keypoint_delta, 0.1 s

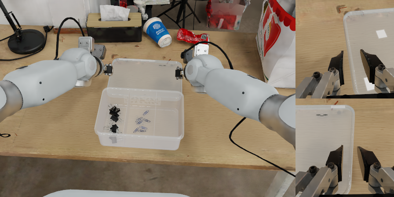R 140 805 814, -8 74 66, 100 9 1, 24. L -138 804 830, 16 74 65, 99 -8 -14, 25. Camera 865, 1 75 66, 100 -1 0

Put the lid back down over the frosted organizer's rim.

R501515500495500501504501501 L500517500506499499497499501
